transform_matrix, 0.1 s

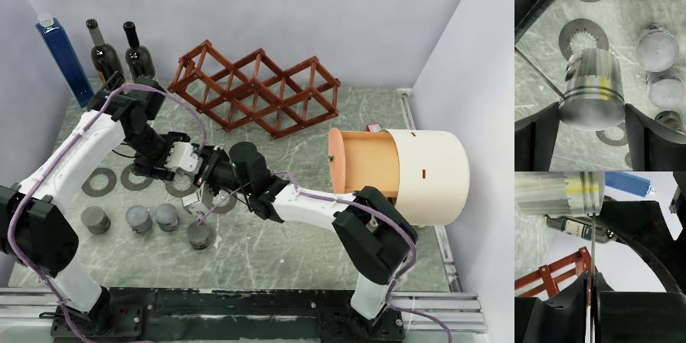R 352 98 205, 42 87 -24, -6 29 95, 2. L 324 172 184, 8 -35 -93, -94 28 -18, 59. Camera -150 -23 944, 52 -3 -85, 0 -100 4
right matrix: -0.905 -0.057 0.421 0.352 0.387 0.295 0.874 0.098 -0.174 0.954 -0.244 0.205; gripper: 0.002
left matrix: -0.320 -0.944 0.077 0.324 -0.897 0.276 -0.346 0.172 0.306 -0.180 -0.935 0.184; gripper: 0.059

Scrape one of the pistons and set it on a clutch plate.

right matrix: -0.910 -0.048 0.411 0.352 0.379 0.301 0.875 0.098 -0.166 0.952 -0.256 0.203; gripper: 0.000
left matrix: 0.038 -0.996 0.081 0.329 -0.931 -0.065 -0.359 0.172 0.363 -0.062 -0.930 0.183; gripper: 0.018
